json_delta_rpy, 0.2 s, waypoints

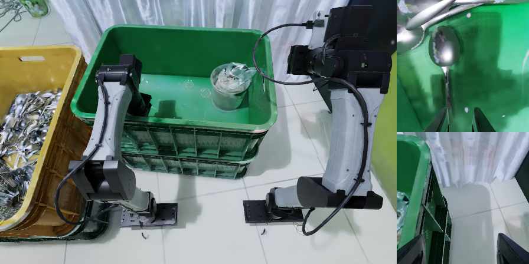R 330 -254 522, 78 -6 -62, -8 -100 0, 59. L 284 225 323, 15 2 -99, 94 -30 14, 21. Camera -120 33 941, 48 0 -87, -3 -100 -2

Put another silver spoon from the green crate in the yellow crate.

{"right": {"position": {"x": 0.0, "y": 0.2, "z": 0.2}, "rotation": {"roll": 0.0, "pitch": -0.1, "yaw": 0.0}, "grip": 0.61}, "left": {"position": {"x": 0.8, "y": -1.6, "z": -4.6}, "rotation": {"roll": -1.4, "pitch": -1.1, "yaw": -1.9}, "grip": 0.23}}
